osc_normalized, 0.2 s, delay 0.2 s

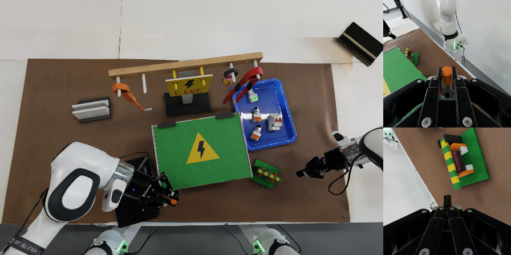R 370 -440 143, -45 58 -68, 44 -52 -73, 0. L 302 64 265, -45 -77 -45, -83 55 -12, 18. Camera 454 18 866, 15 -2 -99, 0 -100 2

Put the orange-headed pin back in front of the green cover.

[0.000, 0.000, 0.000, 0.000, 0.000, 0.000, 0.99, 0.003, -0.001, -0.023, 0.009, 0.020, -0.003, 0.99]
